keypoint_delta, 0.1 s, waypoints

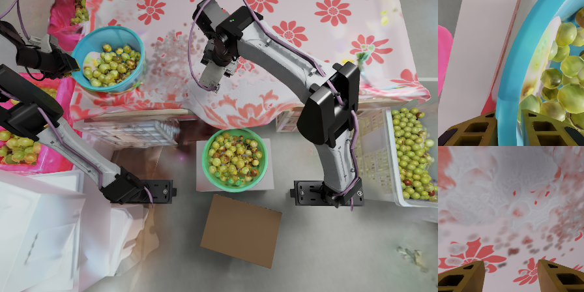R -45 578 397, -25 93 29, -88 -34 34, 41. L -564 624 438, 18 92 35, 90 -30 33, 14. Camera 1077, -6 97 23, 100 6 0

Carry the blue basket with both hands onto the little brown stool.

R500499500504502498496499502 L497498497488503498508496505
